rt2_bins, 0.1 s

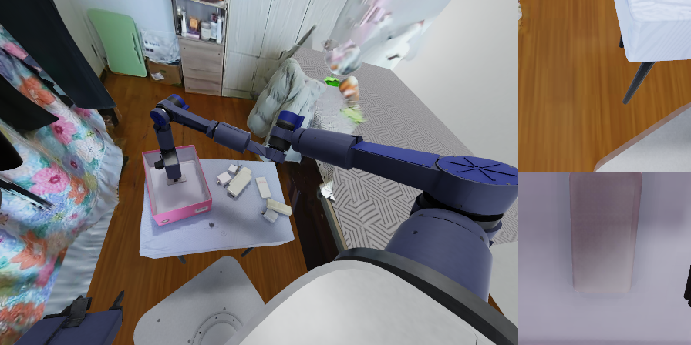R 646 -148 73, -1 0 -100, 97 -22 -1, 67. L 345 160 116, 54 -34 -77, -53 -85 1, 82. Base. Head -40 62. Camera 205 -47 745, 31 -51 -80, -59 -76 25

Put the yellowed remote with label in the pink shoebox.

0 128 128 132 128 128 128 44 128 128 128 128 128 128 0 128 128 128 128 128
